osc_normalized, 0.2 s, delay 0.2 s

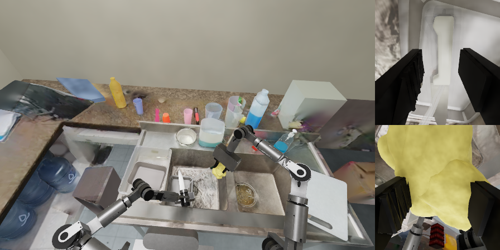R 428 -210 238, -14 18 -97, -68 -73 -4, 48. L 379 -12 -202, 13 -1 -99, -24 97 -4, 38. Camera -64 -42 1123, 69 4 -73, 8 -100 2

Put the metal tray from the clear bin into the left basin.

[0.000, 0.000, 0.000, 0.000, 0.000, 0.000, 0.82, 0.001, -0.017, 0.295, 0.003, 0.029, 0.017, 0.01]
